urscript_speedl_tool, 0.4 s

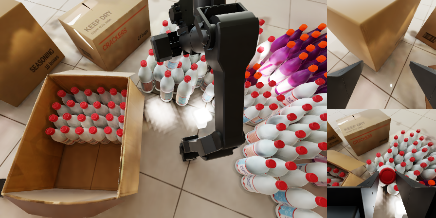R 48 340 362, -26 70 67, 93 1 36, 25. L -723 470 293, -14 64 75, 98 1 18, 86. Camera 757, 1 92 40, 100 -1 0

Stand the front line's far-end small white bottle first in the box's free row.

speedl(in_tool([0.026, -0.295, -0.032, 0.70, 0.11, -0.66]), a=5) # right
rq_move(220) # right
speedl(in_tool([0.000, 0.000, 0.000, 0.00, 0.00, 0.00]), a=5) # left
rq_move(0) # left
